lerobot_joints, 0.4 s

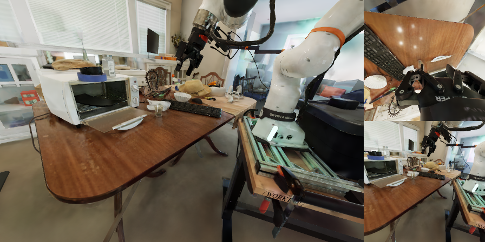R joints 2 -32 9 -158 15 148 23, 432 88 262, 34 13 -93, 36 90 25, 75. Camera 263 657 310, 24 -87 -43, -95 -30 7
{"j1.pos": 1.9, "j2.pos": -32.0, "j3.pos": 9.2, "j4.pos": -158.3, "j5.pos": 14.8, "j6.pos": 147.7, "j7.pos": 23.0, "grip.pos": 85}

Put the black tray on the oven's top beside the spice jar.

{"j1.pos": 10.6, "j2.pos": -20.9, "j3.pos": 0.7, "j4.pos": -156.9, "j5.pos": 30.3, "j6.pos": 163.0, "j7.pos": 17.8, "grip.pos": 74}
